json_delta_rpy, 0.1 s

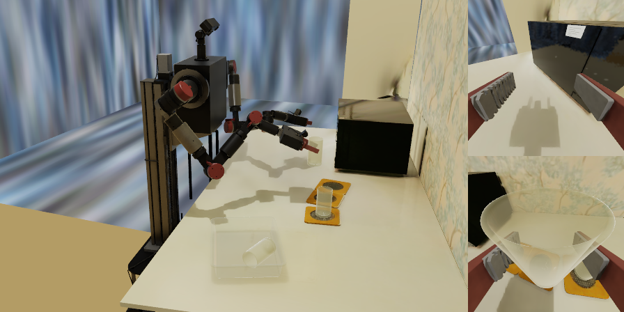R 578 -107 254, 91 13 -39, 14 -99 0, 62. L 497 327 248, 54 78 -31, 82 -57 -1, 70. Base. Head 0 48. Camera 656 -1983 890, -21 92 -34, 97 23 0

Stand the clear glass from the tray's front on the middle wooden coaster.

{"right": {"grip": 0.73}, "base": {"forward": -0.6, "left": 4.5, "turn_left": 0.5}}
